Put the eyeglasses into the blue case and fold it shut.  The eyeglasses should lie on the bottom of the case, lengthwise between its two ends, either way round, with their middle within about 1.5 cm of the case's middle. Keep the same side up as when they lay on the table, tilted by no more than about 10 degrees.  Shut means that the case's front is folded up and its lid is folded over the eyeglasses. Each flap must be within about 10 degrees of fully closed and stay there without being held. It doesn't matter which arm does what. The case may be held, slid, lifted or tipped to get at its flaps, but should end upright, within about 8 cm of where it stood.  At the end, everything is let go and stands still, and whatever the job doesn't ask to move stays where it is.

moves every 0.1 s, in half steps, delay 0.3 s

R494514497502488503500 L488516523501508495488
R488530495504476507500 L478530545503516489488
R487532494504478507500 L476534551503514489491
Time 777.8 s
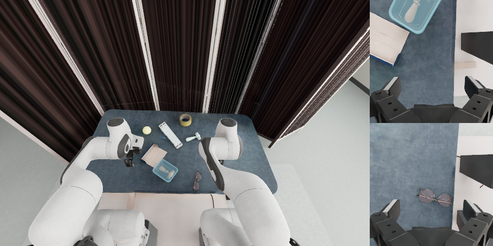C549 R551713357499600498500498400085e552628239 L428713357500600499498499400085e426626242

R492526493503480505500 L481530550503514489485
R491522496503478505500 L483526551505516488485
R488528495504478507500 L473536557505516485485
R491520496503486505500 L481526539504512491494
R493518495503486505495 L487520538504512491486
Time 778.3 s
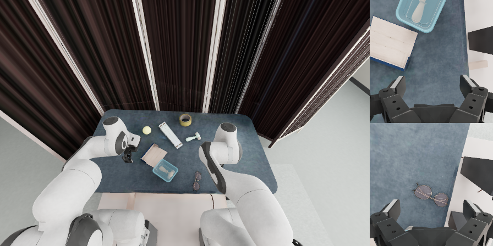C549 R548720356495600500521501402085e555628239 L422720369509600501484503401065e424622253

R491520496501480506495 L482522545503516489486
R488530495502478508500 L471540561503518485486
R492520498503486505500 L481530543501510490494
R492518498503486505500 L488520539504510491485
R491522496503480505500 L484520544506516490485
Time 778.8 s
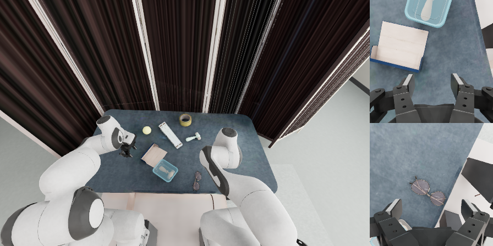C549 R545726354490599501538505408080e559629239 L415729381520598502471508405044e421620269

R487530494504478507500 L470538559504518486485
R492520498503486505500 L481530543502512492493
R492520498501484506500 L488520539503512489488
R489526497502476508500 L483520542505516488488
R488532495502478508500 L474530547503514489491
